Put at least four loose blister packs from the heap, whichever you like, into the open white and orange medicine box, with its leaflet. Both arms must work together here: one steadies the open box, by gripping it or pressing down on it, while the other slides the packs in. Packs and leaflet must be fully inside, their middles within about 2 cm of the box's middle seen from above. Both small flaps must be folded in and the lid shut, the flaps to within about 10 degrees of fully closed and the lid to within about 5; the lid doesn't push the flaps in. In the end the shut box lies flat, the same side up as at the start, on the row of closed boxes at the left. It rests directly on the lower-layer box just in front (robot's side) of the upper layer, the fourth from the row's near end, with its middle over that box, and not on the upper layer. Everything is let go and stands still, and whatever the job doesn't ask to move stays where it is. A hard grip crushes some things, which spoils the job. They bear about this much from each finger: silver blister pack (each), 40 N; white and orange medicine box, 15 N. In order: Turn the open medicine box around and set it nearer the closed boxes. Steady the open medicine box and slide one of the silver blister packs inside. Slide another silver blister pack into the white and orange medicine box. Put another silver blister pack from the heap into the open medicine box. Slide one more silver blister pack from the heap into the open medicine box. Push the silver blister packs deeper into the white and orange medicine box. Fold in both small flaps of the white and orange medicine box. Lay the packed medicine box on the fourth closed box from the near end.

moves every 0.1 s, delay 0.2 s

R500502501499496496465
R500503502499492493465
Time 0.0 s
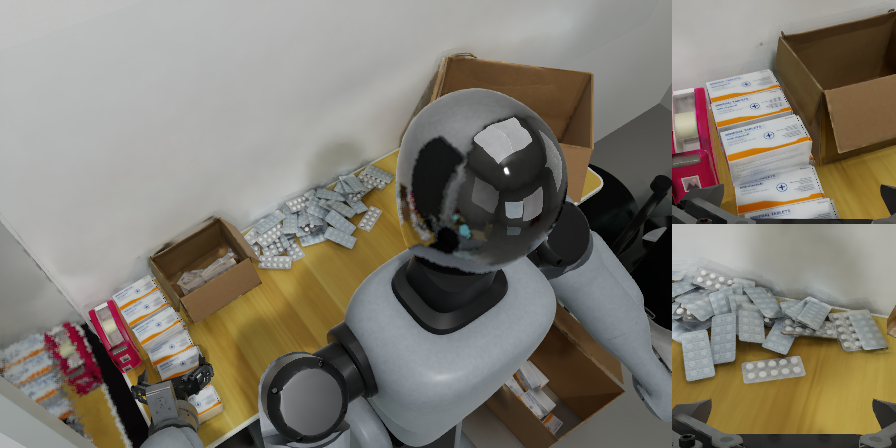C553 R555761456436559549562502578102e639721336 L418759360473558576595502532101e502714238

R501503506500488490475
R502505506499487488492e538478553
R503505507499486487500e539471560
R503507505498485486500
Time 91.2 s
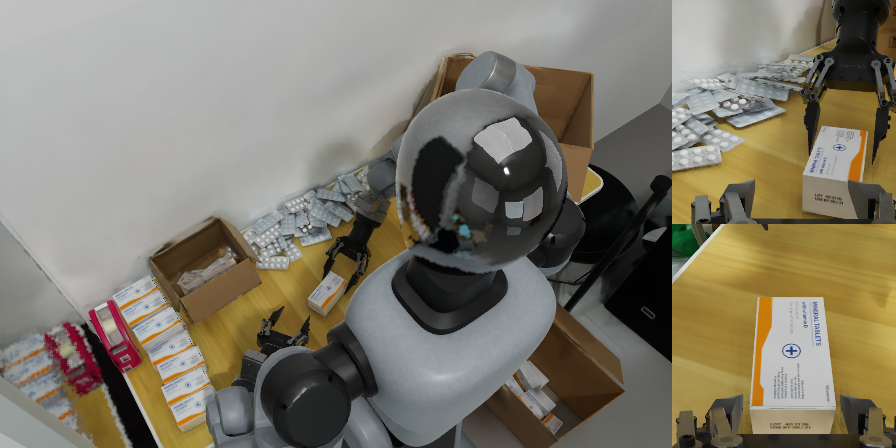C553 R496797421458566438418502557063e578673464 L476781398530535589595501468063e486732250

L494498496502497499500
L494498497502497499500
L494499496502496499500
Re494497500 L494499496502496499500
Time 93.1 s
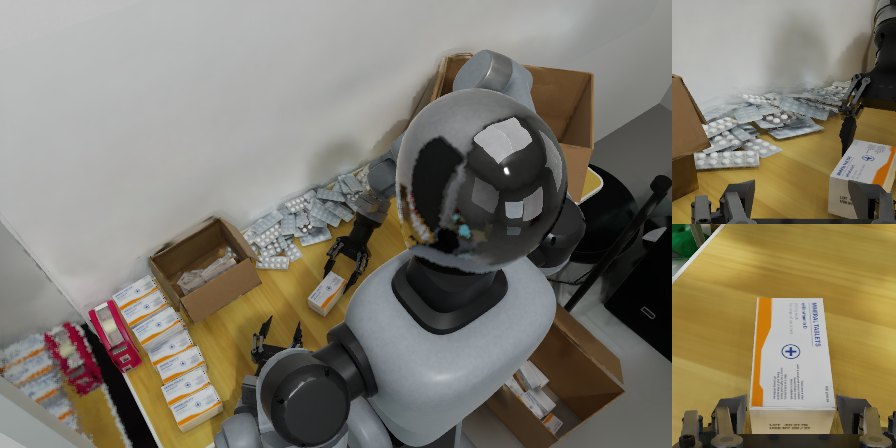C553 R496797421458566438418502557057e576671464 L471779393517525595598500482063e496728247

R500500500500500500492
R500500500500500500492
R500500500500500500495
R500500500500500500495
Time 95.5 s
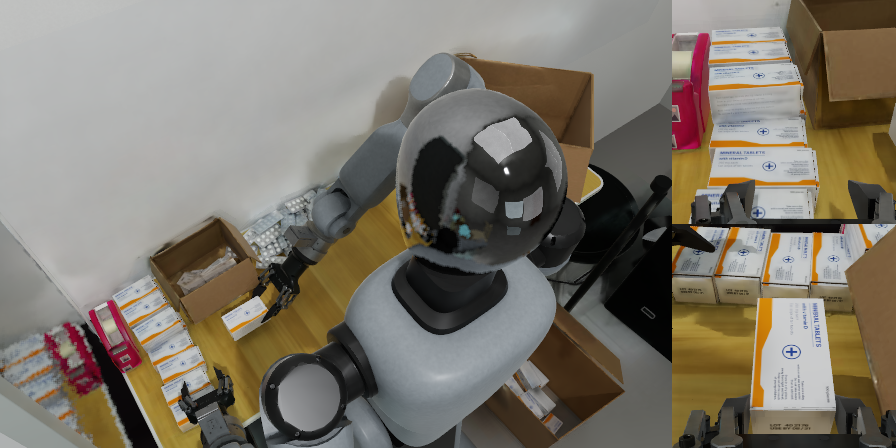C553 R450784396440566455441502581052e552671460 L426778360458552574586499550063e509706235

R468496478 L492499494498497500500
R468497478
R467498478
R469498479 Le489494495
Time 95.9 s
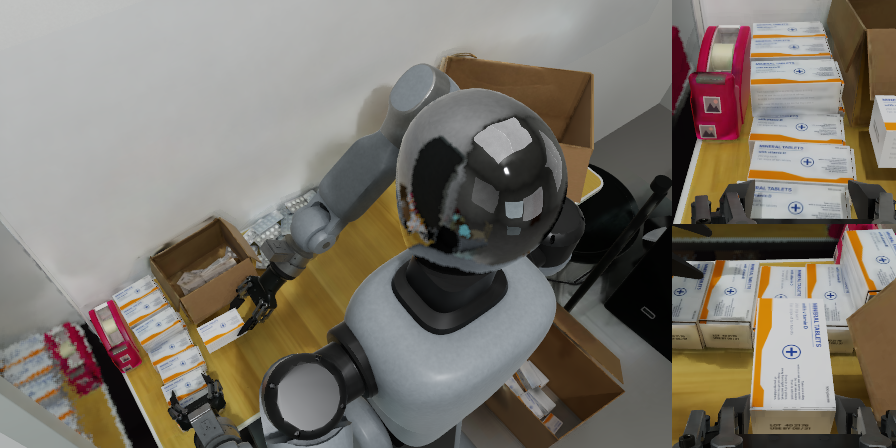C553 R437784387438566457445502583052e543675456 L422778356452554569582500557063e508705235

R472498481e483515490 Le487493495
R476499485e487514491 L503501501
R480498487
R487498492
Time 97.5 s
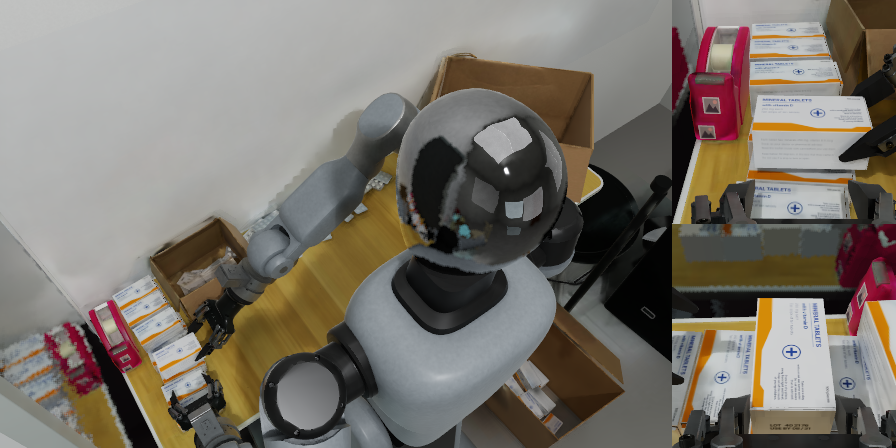C553 R418784373438566457445502583052e529685447 L422778356453554569582500557063e503702233

R498499499
R498499499
R498499498
hold
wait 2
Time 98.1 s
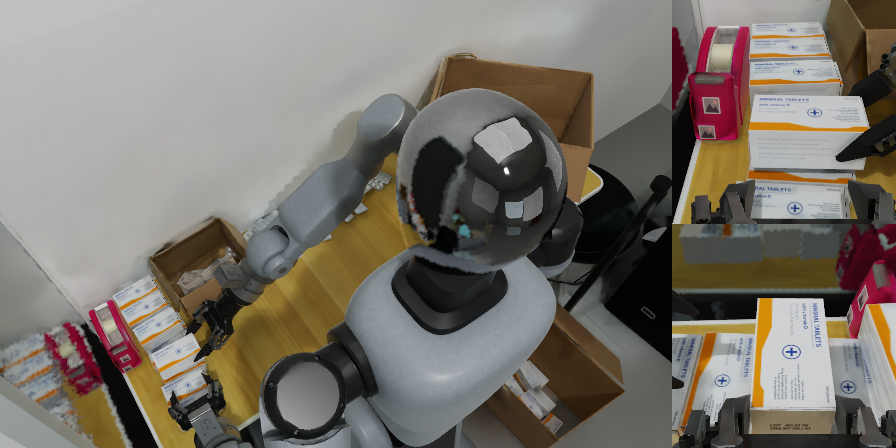C553 R417783373438566457445502583052e528685447 L422778356453554569582500557063e503702233

hold
R498503501 L500500500500500500495
R497505501500499500500 L500500500500500500495
R496505501 L500500500500500500492
R496504502500498500500 L500500501500500500492
R497502501 L500500500500500500492
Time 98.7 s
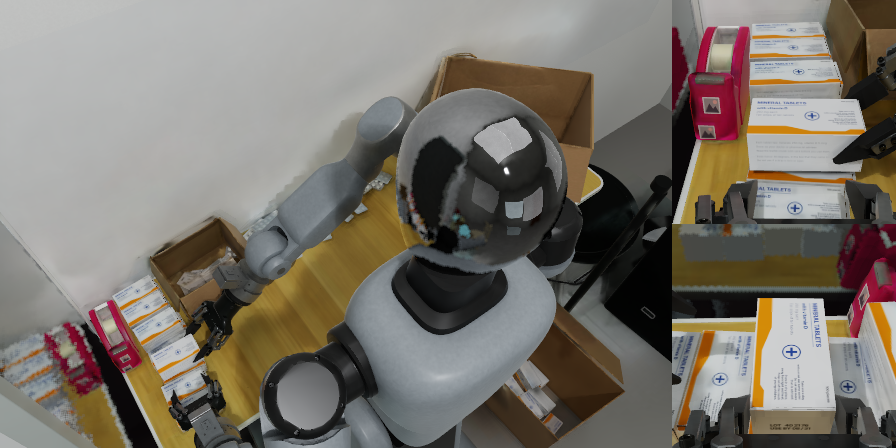C553 R416785373438566457444502583052e528687447 L422778356453554569582500557058e503702233

R497503502 L500500500500500500492
R499505500 L499500500500500500492
R500505500 L499500500500500500492
R500502500 L500500500500500500493
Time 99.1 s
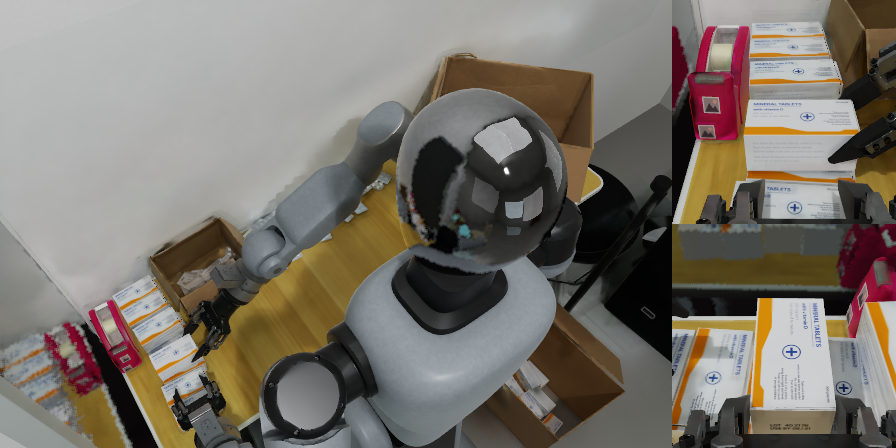C553 R415786373439566456443502582052e529690447 L422778356453554569582500557048e503702233

hold
hold
hold
hold
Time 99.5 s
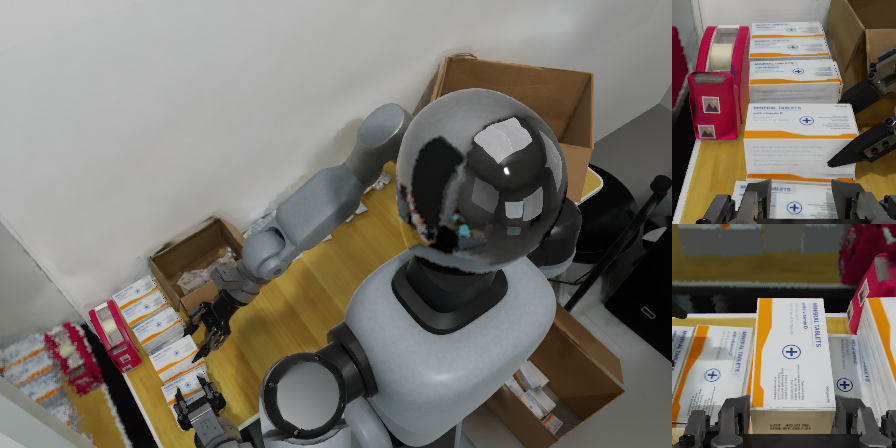C553 R415787373439566456443502582052e529691446 L422778356453554569582499557040e503702233

R500501500500500500514
R500501500500500500510
R500500500500500500506
hold
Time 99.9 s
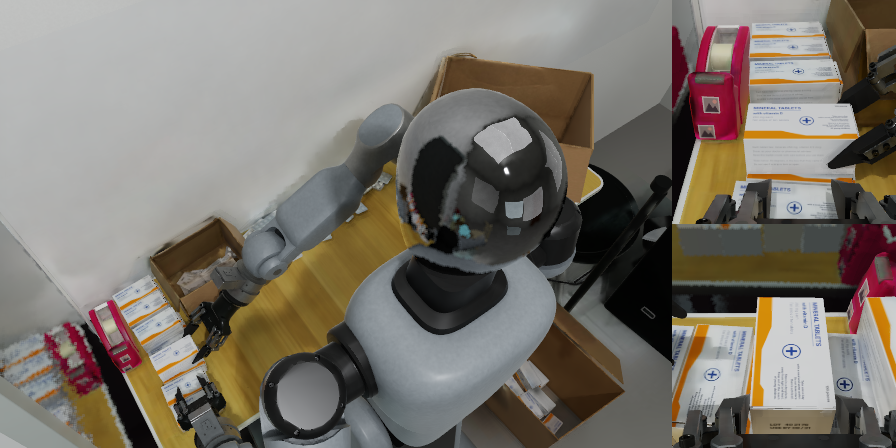C553 R415787373439566456443502582058e529691446 L422778356453554569582499557040e503702233

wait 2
R508491506 L499501501
R516483511 L499502503
R522479516 L497507507500498500500
R525478515 L495512510
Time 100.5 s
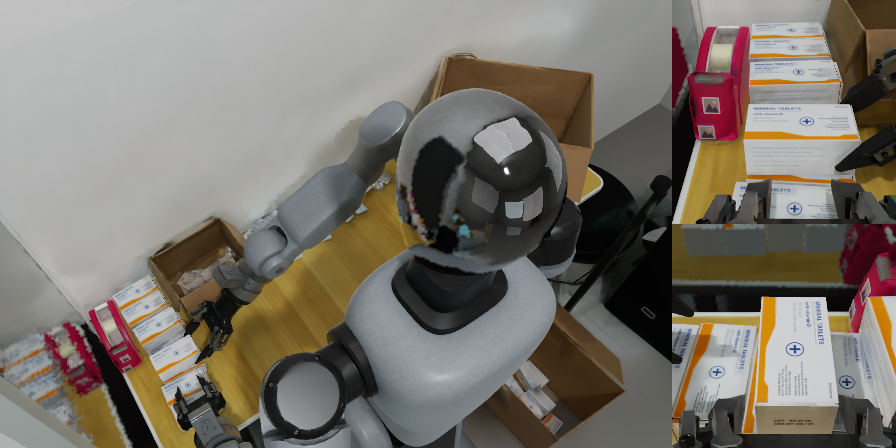C553 R417785374439566456442502582061e531689448 L422778356453554570582499557040e503703233

R524481513e519474514 L496512510500498500500
R525482513e519473512 L494511510499497500500
R529484515 L494511512
R530484516 L494510513501498500500
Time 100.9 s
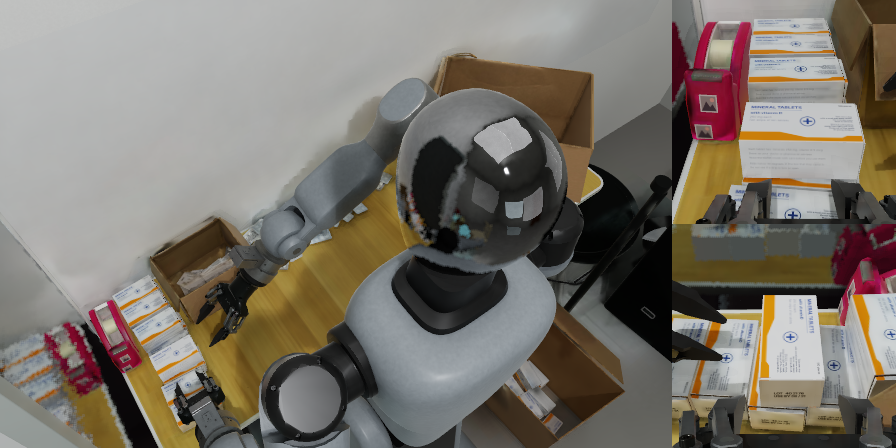C553 R426777380439566456443502582061e539681454 L420782360450554568581500559040e501709235

R518490509 L497508506
R519490508 L495505507
R526487511 L491503511
R519490510 L493501509
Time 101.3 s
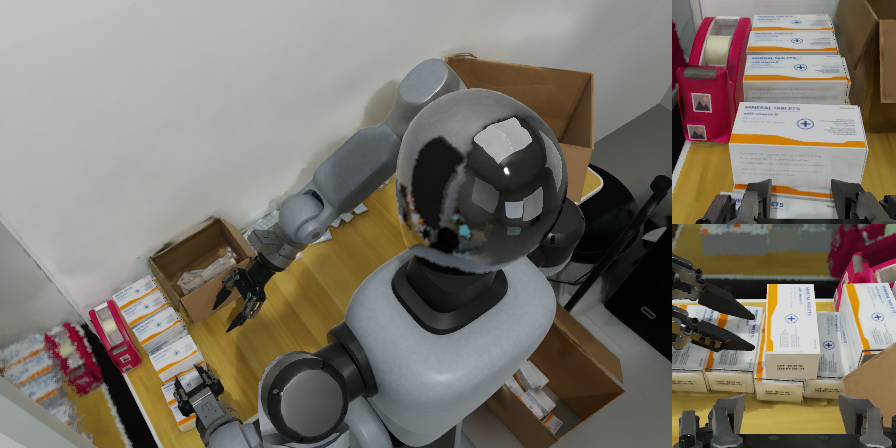C553 R435771386439566456443502582061e548674459 L417785364449554567579499561040e499716239

R507497503e503489501 L493501509
R502500499e496491499 L491502512
R502501500 L490500513
L492501510
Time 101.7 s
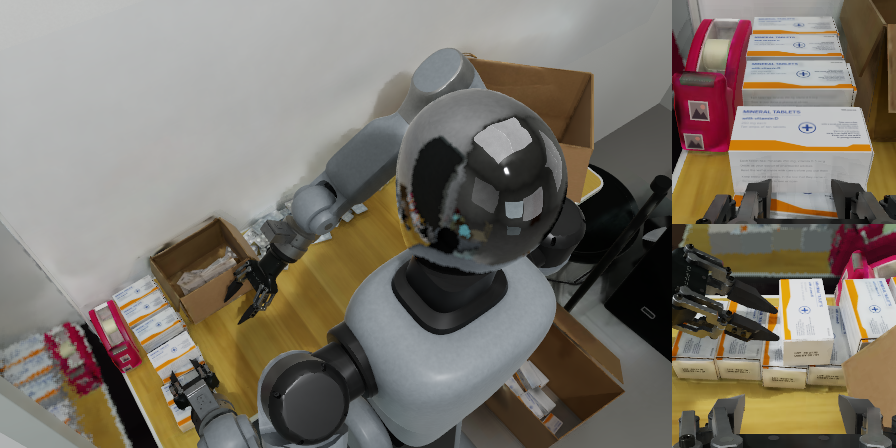C553 R441768389439566456443502582061e553670460 L414785369449554567579499561040e497721241

L495501506
L498500503
L505497494
L511493487
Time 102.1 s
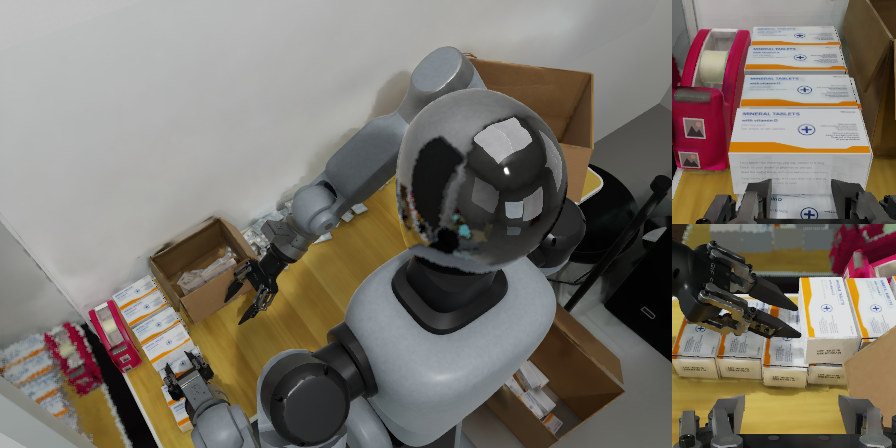C553 R441768388439566456443502582061e553669460 L411785372449554567579499561040e494724243

L515485481
L515481482
L513481485
L509486489
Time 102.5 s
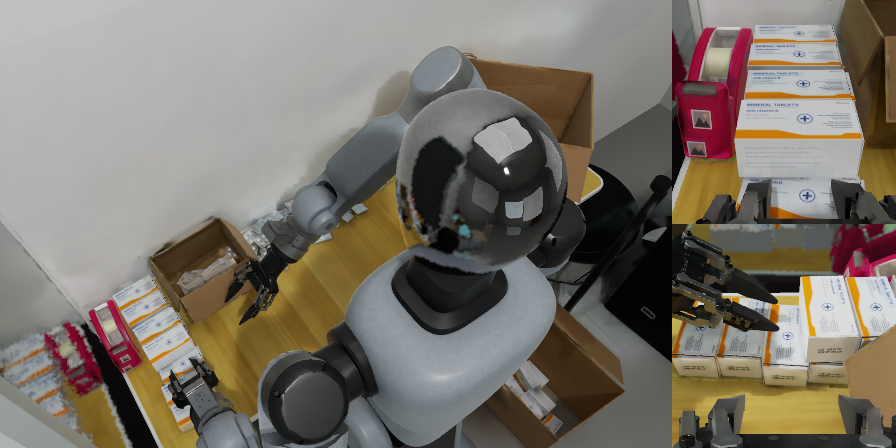C553 R441768388439566456443502582061e553668460 L416782366449554567579500561040e498718240

Re497495499 L507489491
Re497495499 L507490492
L506491493
L505492495
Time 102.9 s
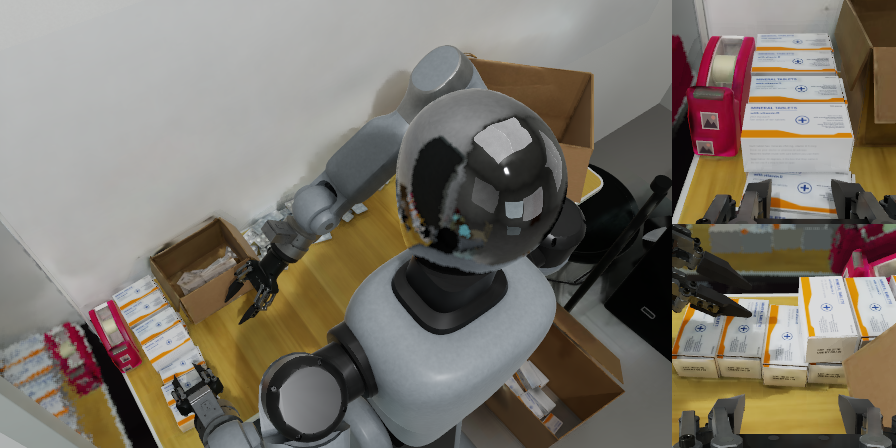C553 R441768389439566456443502582061e553668460 L419776362449554567579500561040e502710236

L503494496e498489495
L503495496e496489495
L503495496
L503495496
